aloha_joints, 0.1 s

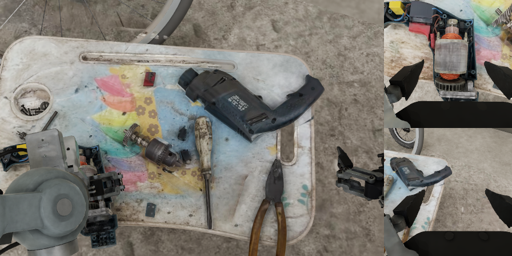R joints -81 38 16 138 60 -31 41, 410 -205 148, 79 13 -60, 15 -99 -1, 92. L joints -46 -32 114 -126 -137 -7 -51, 372 254 54, 34 5 -94, 18 -98 1, 92. Camera 117 71 960, 37 0 -93, -1 -100 0
[-0.796, -0.554, 1.986, -2.192, -2.396, -0.130, -0.894, 1.00, -1.421, 0.660, 0.276, 2.400, 1.053, -0.542, 0.716, 1.00]

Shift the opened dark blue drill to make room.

[-0.781, -0.564, 1.986, -2.179, -2.393, -0.139, -0.886, 1.00, -1.421, 0.660, 0.276, 2.400, 1.053, -0.542, 0.716, 1.00]
